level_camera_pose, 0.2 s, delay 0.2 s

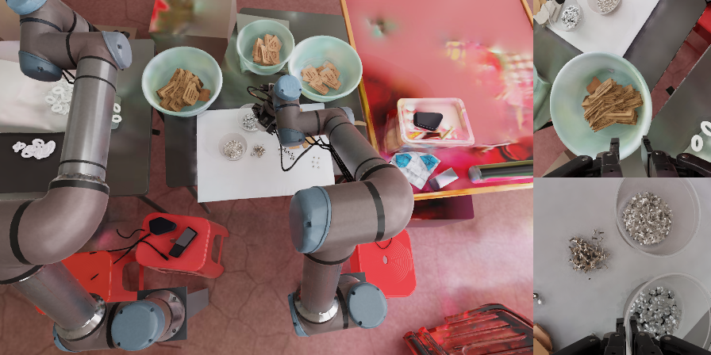R 26 1037 538, -21 97 13, -81 -25 53, 7. L -411 797 613, 23 95 22, -72 32 -61, 25. Camera 1108, 4 95 30, 100 -4 0
R506759385479597513419475553007 L397699403523595522428532439025

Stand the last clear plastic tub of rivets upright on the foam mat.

R507764385479597513419475553000
